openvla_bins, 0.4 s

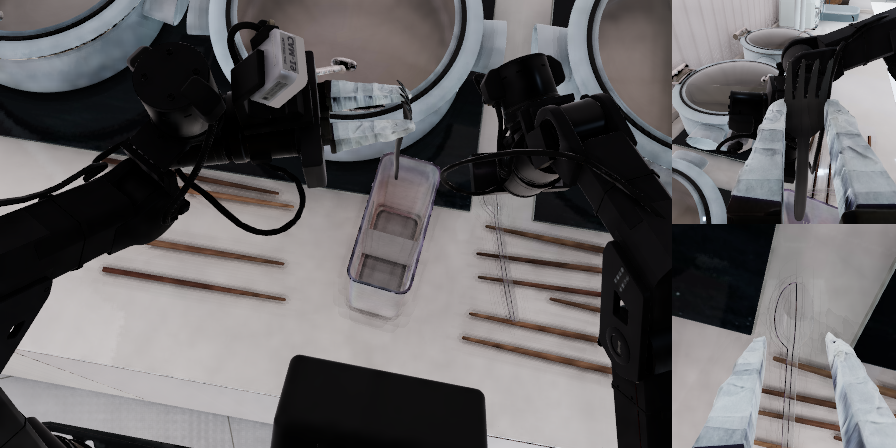R 206 -49 899, -3 13 99, 100 -6 4, 40. L 52 -96 611, 99 -10 -3, 9 94 -33, 25. Camera 884, 0 -32 -95

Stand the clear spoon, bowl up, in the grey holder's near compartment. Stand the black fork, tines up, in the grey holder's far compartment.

128 128 127 128 128 128 105 128 128 127 128 128 128 0
